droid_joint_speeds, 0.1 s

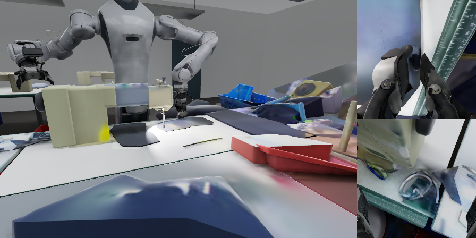R joints -147 -60 147 -122 -33 -42 30, 250 -442 231, 75 32 -59, 38 -93 -2, 121. L joints 28 -33 14 -111 47 -11 -56, 233 242 17, -1 -1 -100, -99 -17 1, 8. Camera 1241 -180 308, -89 36 -27, 38 93 0

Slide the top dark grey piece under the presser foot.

[0.00, 0.00, 0.00, 0.00, 0.00, 0.00, 0.00, 0.00, -0.13, 0.09, 0.14, 0.03, 0.42, -0.62, 0.25, 1.00]
